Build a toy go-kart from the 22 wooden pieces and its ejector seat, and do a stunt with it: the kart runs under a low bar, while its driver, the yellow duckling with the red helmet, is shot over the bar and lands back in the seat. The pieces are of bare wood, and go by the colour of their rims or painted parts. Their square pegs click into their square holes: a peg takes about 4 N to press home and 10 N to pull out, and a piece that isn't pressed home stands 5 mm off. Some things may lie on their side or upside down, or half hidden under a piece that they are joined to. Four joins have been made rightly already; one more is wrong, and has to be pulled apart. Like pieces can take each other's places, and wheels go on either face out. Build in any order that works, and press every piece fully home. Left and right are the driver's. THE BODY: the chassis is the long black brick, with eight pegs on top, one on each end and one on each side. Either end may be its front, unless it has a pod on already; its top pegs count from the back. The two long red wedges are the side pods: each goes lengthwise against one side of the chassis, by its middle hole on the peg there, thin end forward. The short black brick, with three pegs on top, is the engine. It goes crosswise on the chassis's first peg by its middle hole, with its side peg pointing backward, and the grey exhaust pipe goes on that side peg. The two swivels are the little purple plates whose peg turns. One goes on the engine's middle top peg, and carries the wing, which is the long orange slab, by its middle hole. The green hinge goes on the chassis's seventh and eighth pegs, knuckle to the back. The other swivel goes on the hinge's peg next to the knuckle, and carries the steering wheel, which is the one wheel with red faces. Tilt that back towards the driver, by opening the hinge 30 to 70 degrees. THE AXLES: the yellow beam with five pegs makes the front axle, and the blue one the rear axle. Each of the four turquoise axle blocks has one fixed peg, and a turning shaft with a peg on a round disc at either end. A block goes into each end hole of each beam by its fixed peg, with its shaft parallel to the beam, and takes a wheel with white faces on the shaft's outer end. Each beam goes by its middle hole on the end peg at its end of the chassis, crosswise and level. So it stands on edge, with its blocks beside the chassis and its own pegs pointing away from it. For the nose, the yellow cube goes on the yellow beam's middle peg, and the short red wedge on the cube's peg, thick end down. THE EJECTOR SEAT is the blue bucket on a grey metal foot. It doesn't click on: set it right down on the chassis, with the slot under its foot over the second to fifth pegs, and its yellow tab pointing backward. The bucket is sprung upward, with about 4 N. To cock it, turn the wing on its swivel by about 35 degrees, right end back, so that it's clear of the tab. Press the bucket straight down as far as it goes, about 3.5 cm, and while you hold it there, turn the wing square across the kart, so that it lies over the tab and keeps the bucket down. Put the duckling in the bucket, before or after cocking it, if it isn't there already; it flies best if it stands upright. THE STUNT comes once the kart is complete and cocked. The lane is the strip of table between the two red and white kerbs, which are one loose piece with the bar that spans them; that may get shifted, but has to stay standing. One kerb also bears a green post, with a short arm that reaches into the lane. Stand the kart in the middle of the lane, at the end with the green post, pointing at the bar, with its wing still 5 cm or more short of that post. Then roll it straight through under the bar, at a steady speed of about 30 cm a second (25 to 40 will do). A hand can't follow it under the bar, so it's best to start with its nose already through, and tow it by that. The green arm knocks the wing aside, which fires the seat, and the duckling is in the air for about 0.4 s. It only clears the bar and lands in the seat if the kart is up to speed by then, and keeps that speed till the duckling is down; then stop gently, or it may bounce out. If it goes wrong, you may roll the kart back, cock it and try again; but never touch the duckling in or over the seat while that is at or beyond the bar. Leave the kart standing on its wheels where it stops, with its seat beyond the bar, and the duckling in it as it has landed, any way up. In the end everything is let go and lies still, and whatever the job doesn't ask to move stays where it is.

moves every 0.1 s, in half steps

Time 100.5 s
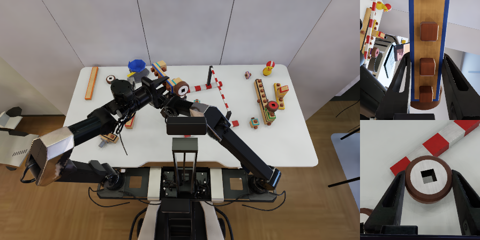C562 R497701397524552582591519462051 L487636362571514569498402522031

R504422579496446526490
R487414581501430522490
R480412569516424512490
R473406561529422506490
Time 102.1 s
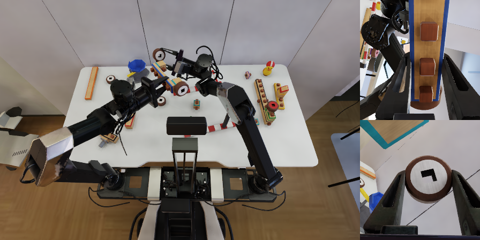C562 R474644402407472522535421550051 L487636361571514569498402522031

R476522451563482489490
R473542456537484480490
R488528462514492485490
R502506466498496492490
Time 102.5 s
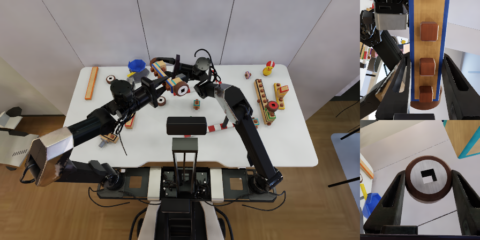C562 R472651396403478509524408532051 L487636361571514569498402522031

R507492476
R503490488
R499500495
R497504498
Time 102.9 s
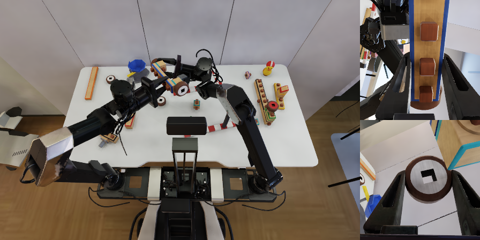C562 R473649394403478508523408533051 L487636361571514569498402522031

R497502498
hold
R497502498
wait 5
R501484498
R501470498503498499490
R502458497
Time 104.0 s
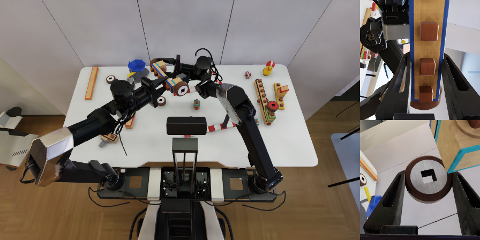C562 R472648393402480507521408534051 L487636361571514569498402522031

R503450495504498500490
R506466494
R509482493
R507496497
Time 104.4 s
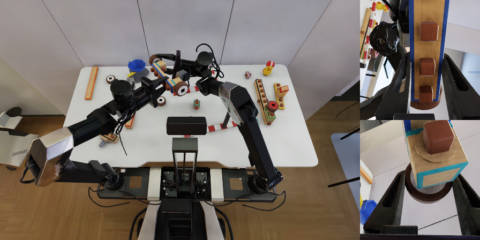C562 R472642392402480506521408532051 L487636361571514569498402522031

hold
hold
hold
hold
R505496496
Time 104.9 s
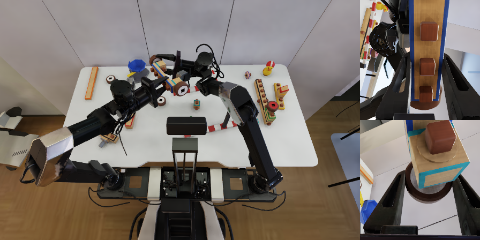C562 R473643392402480506521408533051 L487636361571514569498402522031

R507492492
R508492491
R505494491
R504498493
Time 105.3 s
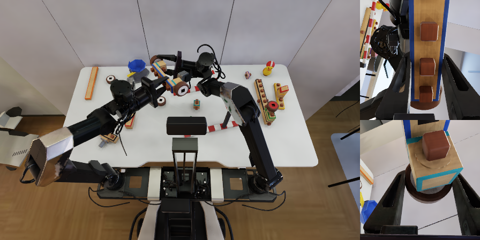C562 R473642390402480506521408533051 L487635361571514569498402522031

R504498493
R503496495
hold
hold
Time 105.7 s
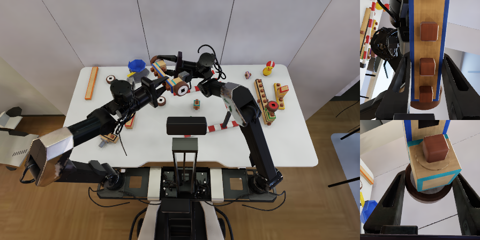C562 R474642390402480506521408532051 L487635361571514569498402522031

hold
R500494496502498501490 L496506507500498500490
R500488488503498502490 L491510511499494502490
R500486488505498503490 L490510513496492502490
R500482484505496503490 L485512517496490502490
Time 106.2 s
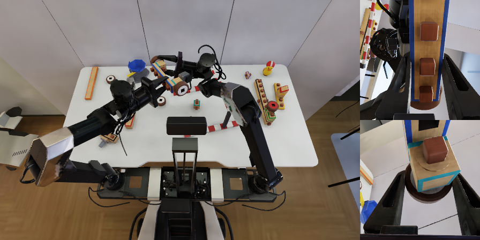C562 R474641389402479506521408532051 L487636362571514569498402521031

R499478478507494504490 L480516521497488505490
R500476477508494502490 L479516523497486505490
R499474474511496502490 L478516524497486505490
R498470468513498501490 L477516526497484505490
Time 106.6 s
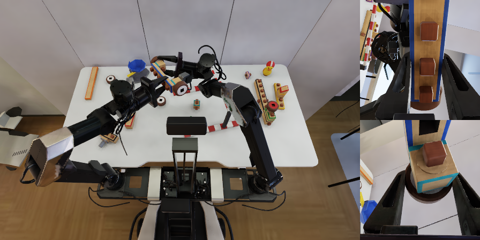C562 R474642389402480506521407531051 L486636362570514570498402522031

R500470469510492506490 L478514524497486505490
R502470469504484512490 L478514524498486503490
R499470467505484508490 L478516524495486504490
R495472465504490500490 L477516526495484504490
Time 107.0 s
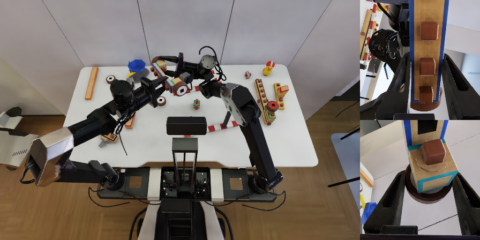C562 R475642389403478505522409534051 L486636362570514570498403522031

R495468465507494497490 L477514526498484503490
R495466465514496497490 L478514524499486506490
R494470466513492501490 L479514523499486506490
R493474468509490508490 L480514521498488503490
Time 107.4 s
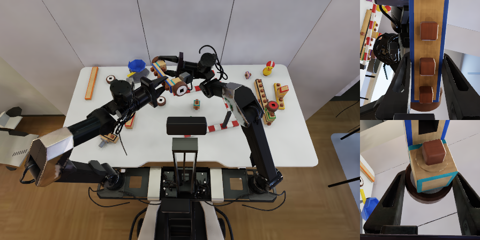C562 R475642389402481507520407532051 L486636362570514570498403522031

R495480474506490506490 L485510517498490503490
R495486481505494503490 L490508513499494502490
R495490485502496501490 L495504509499496502490
R496494491 L498502503500498500490
R497496493500498500490 L502500501500500500490
R497500498 L504498498500502500490
R497504501498500499490 L508496495501504498490
R497508505497502498490 L510494492501506498490
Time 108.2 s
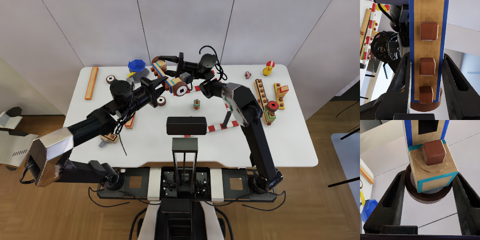C562 R475642389402480506521408532051 L486636362571514569498402522031

R497508505 L510496492
R498506503 L509496493
R498506503 L509496493
R498506503 L509496493
R498506503 L509496493
R498506503 L509496493
R498506503 L509496493
R498506503 L509496493
R498504503 L507496492
R498506503 L506496494
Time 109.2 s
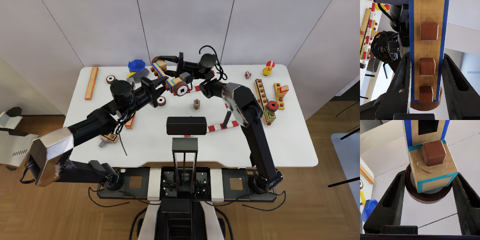C562 R475642389402480506521408533051 L487636362571514569498402522031

R500506504 L506496494
R500506504 L506496494
R500506504 L506498494
R500506504 L503496495
R500506504 L503496495
R500506504 L503498495
R499502502500500500490 L500500500
R499498497502498501490 L498502503500498500490
R499498497500498500518 L496502502
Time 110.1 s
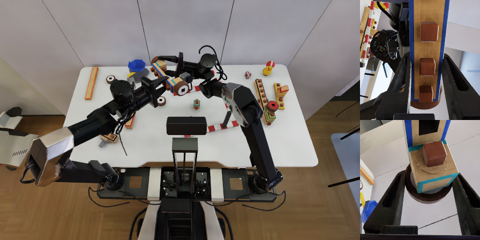C562 R475641388402480506521408532051 L487635361572513569497402522031

R500500500500500500518 L496504502
R500502500500500500515 L496504502
L489504510499494502490
R500496496 L488504512499494502490
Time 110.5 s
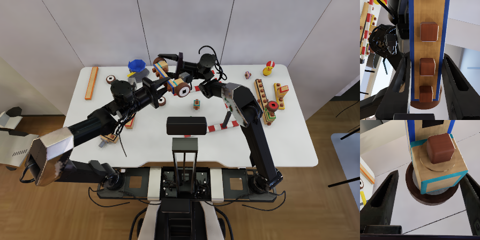C562 R475642389402480507521408533067 L488635360573513567498402522031

R500496496 L488504512499492502490
R500496496 L489504510499494502490
R499496497 L494502506
L495502504
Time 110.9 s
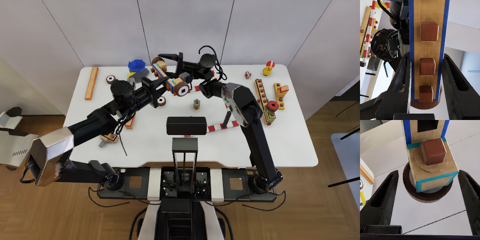C562 R475642389402480507521408533067 L487636361572514568498403522031

hold
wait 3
R517502499
R536506498
R570516519488508500500
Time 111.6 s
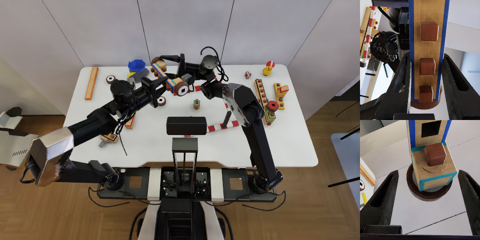C562 R478642387402480505521408534067 L487636361571514569498403522031

R599524545478518498500
R611532576463532496500
R609534591452540495500
R609538591446542496500
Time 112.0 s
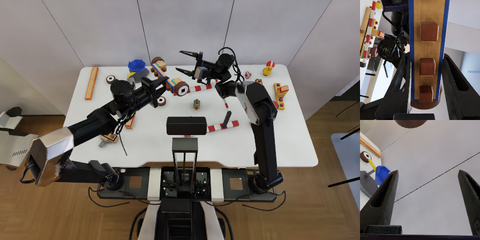C562 R497648401405487530528419552067 L487636361571514569498403522031

R612540586447542499500
R618546575449544500500
R623550567451546501500
R627552553451546504494
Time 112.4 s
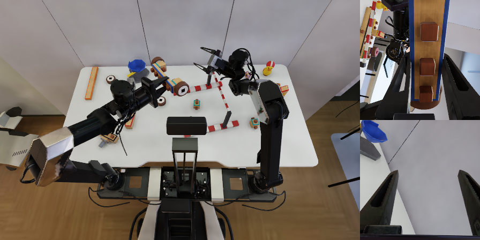C562 R519657415419502558546441566066 L487636361571514569498403522031

R629554545451546504494
R632558532453546505494
R633556523455546506500
R634558510455548506500
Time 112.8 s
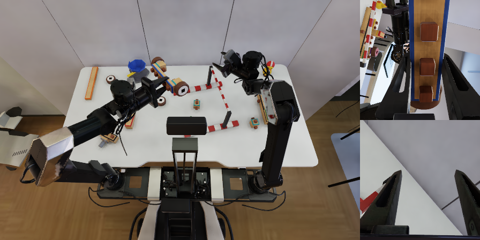C562 R540667421437519575566462565060 L487636361571514569498403522031

R634560501457548505500
R634560487459548506500
R632560478458548508500
R628558465461550507494
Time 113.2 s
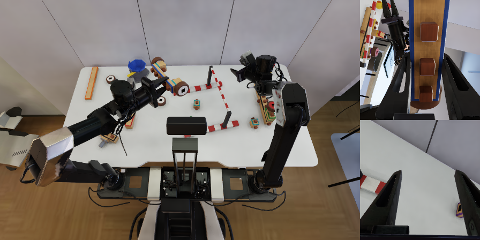C562 R568680419465543583588485545059 L487636361571514569498403522031

R628556458461550507494
R623558443461550507500
R621556435464550506500
R607558431466546506500
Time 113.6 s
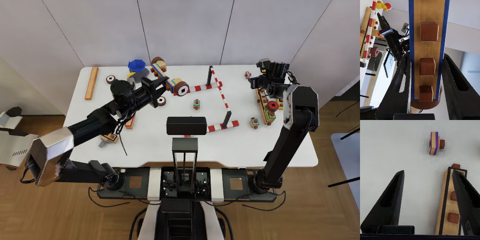C562 R591691409490563577599497516054 L487636361571514569498403522031

R596560434469544505500
R555554466480526502500
R522546494492510502500
R505528508
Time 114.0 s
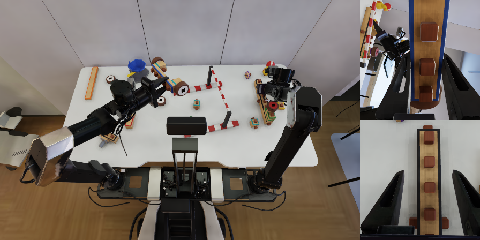C562 R600699404500570571600500501054 L487636361571514569498403522031

R503518499
R503504499
hold
hold
R503508514500498500500
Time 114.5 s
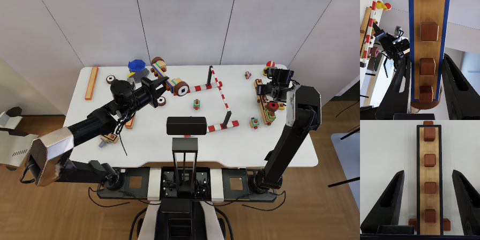C562 R601701404500571570600500500054 L487636361571514569498403522031

R505514526
R505518531501498498500
R503512518
R503510514
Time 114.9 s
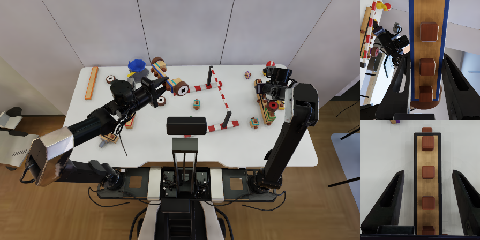C562 R601704408499571570600500501054 L487636361571514569498403522031

R502510513
R501512514
R499514513
R499512513
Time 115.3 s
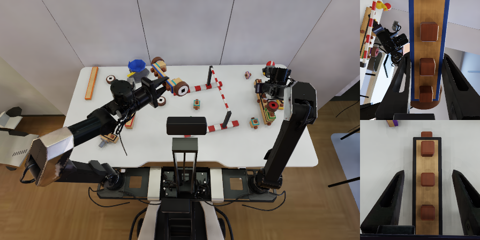C562 R601706410499571571600500501054 L487636361571514569498403522031

R500510512
R501510510
R500506507500500500460
R500502504500500500460
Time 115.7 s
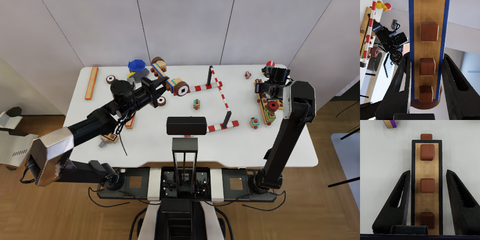C562 R601707411499571571600500502036 L487636361571514569498403522031

R499500502500500500460
R499500502500500500470
R499500502500500500470
R499500502498500499470
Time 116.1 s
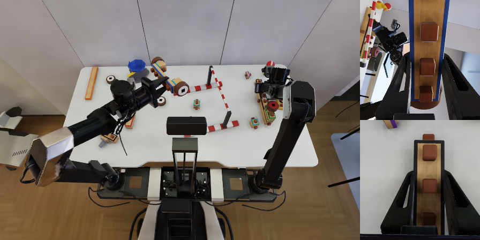C562 R601707412499571571600500502031 L487636361571514569498403522031

hold
hold
hold
hold
R500482500 L512506496503506502490
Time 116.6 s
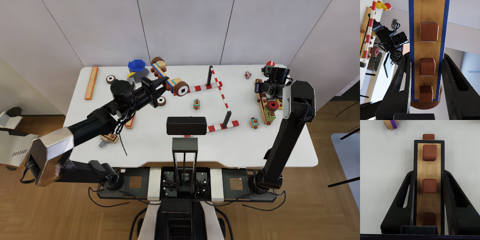C562 R601707412499572570600500502031 L487636361572514568498402522031

R500464500 L523514488506512506490
R495420497503496499490 L549536476511528513490
R489382496504490498490 L571554463514540520490
R450380470504466498490 L584570457515546521490
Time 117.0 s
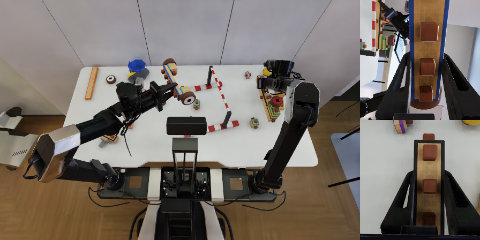C562 R599695409495573568600500508031 L496640356583513554509401510031

R418400446502444497490 L586574454517548519490
R399432423499434497490 L582572453519546516490
R399442419500434500490 L576570455520544514490
R401446413502434501490 L557556467512532512490
